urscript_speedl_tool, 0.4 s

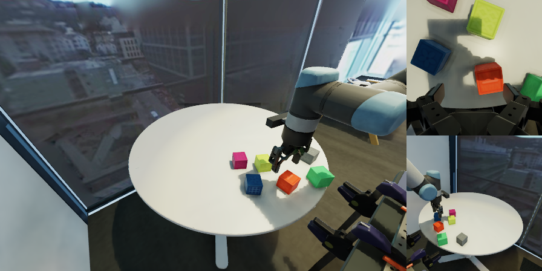R 259 388 367, 0 100 -1, 91 1 41, 85. Camera 505, -2 57 82, 100 4 0

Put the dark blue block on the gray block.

speedl(in_tool([0.057, -0.175, 0.059, 0.00, 0.00, 0.97]), a=5)
rq_move(0)
